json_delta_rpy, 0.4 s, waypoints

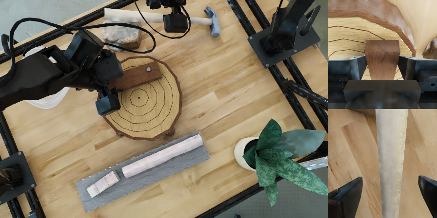R 224 -187 82, 8 20 -98, 93 -37 -1, 58. L 99 45 87, -8 -46 -89, 99 -16 0, 50. Camera -116 4 712, 13 -7 -99, -46 -89 0

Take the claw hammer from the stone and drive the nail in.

{"right": {"position": {"x": 3.4, "y": 3.7, "z": -20.6}, "rotation": {"roll": 0.0, "pitch": 0.0, "yaw": -0.4}, "grip": 0.20}, "left": {"position": {"x": -1.1, "y": -0.1, "z": -1.9}, "rotation": {"roll": 0.5, "pitch": -0.3, "yaw": 0.2}, "grip": 0.09}}
